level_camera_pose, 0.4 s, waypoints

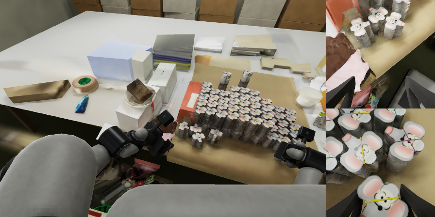R 497 601 322, 37 77 53, 82 0 -58, 48. L 8 523 339, 59 70 39, 56 -1 -83, 67. Base. Camera 645, 0 72 69, 100 1 0
R624650331537577553582500442048 L502631335559570539556499417067 B500500500

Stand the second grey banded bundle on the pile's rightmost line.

R623647331538576552581499441034 L502631335560570539556498417068 B499500500
